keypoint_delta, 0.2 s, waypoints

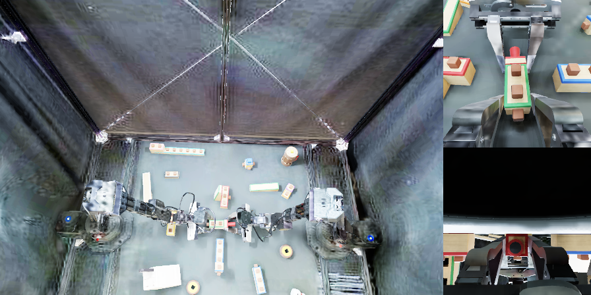R 50 1229 243, -90 43 2, -3 0 -100, 30. L -17 1229 243, 82 58 -2, -3 0 -100, 31. Camera 1246, 2 90 44, 100 -2 0

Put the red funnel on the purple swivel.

R515507502507513471508513532 L489512501490514531488514469
